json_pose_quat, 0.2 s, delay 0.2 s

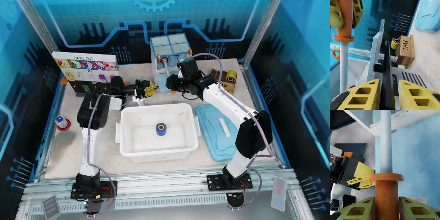R 410 -62 226, 60 45 -66, 11 -87 -49, 21. L 451 23 145, 2 -100 3, -20 -4 -98, 18. Camera -183 2 945, 53 -3 -85, -5 -100 0
{"right": {"position": [0.410, -0.062, 0.226], "rotation": [0.257, -0.911, 0.029, -0.321], "gripper": 0.021}, "left": {"position": [0.451, 0.023, 0.145], "rotation": [0.066, 0.076, -0.691, 0.716], "gripper": 0.018}}

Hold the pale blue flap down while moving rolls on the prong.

{"right": {"position": [0.390, -0.065, 0.244], "rotation": [0.266, -0.903, 0.026, -0.336], "gripper": 0.000}, "left": {"gripper": 0.017}}
